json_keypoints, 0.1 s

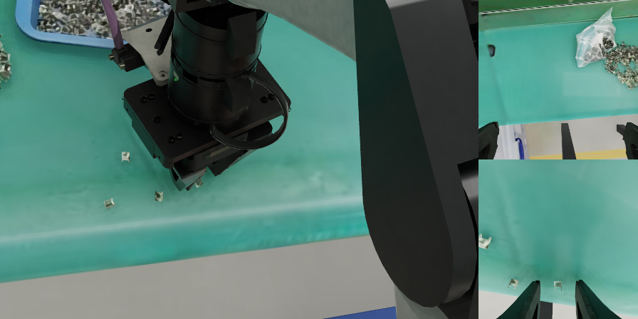R 309 -142 18, -17 -8 -98, 42 -91 0, 25. L 275 277 316, 49 1 -87, 2 -100 -1, 90. Camera 3 3 714, 40 -23 -89, -9 -97 21
{"right": {"points": [329.6, -133.0, 135.6, 299.4, -122.0, 17.9, 318.3, -162.3, 17.7]}, "left": {"points": [215.4, 274.9, 420.7, 275.5, 221.8, 315.9, 273.6, 331.3, 316.6]}}

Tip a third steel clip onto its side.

{"right": {"points": [330.7, -132.5, 150.7, 304.7, -119.2, 32.2, 323.1, -160.0, 32.0]}, "left": {"points": [215.3, 274.9, 420.7, 275.4, 221.7, 316.0, 273.5, 331.3, 316.6]}}
